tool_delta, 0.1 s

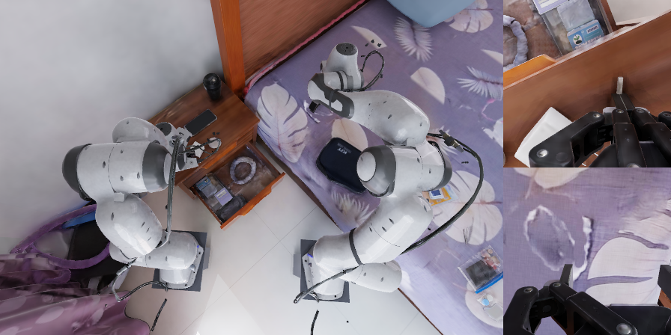R 316 1004 632, -1 100 0, -70 0 -72, 89. L -309 1157 413, 0 100 1, -96 0 -26, 4. Camera 1163, 1 95 31, 100 -1 0

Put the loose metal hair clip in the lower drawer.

R500500500500500500499 L508501472500501499496
